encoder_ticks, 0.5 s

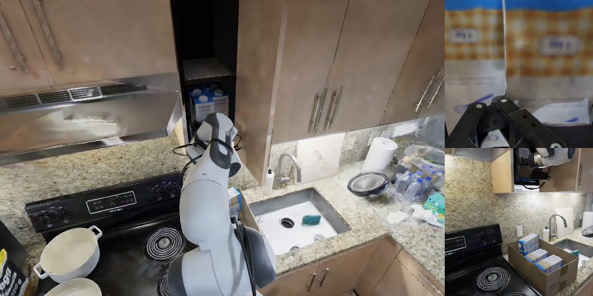R joints -56 -24 55 -112 146 162 -125, 679 68 702, 99 13 5, -13 99 1, 67. Camera -253 157 1198, 81 -15 -57, -18 -98 -1
1411,1772,2676,770,3708,3888,626,67

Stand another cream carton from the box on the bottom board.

1405,1752,2680,756,3713,3881,633,28
